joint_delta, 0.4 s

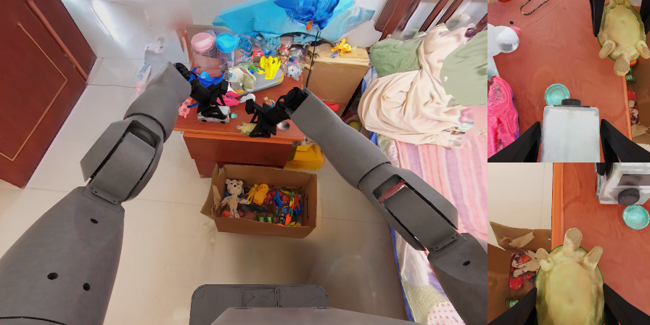R joints -40 -14 46 53 6 -14 61, 689 27 521, 7 64 -76, 100 -9 1, 51. L joints 55 13 -44 -20 -8 -15 76, 754 137 540, -5 -64 -77, -100 8 0, 51. Torso joints -520. Base. Camera 161 60 1244, 47 0 -88, 0 -100 0

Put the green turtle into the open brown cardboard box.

R499501500498500500500460 L498500500494500501500458 B500500500
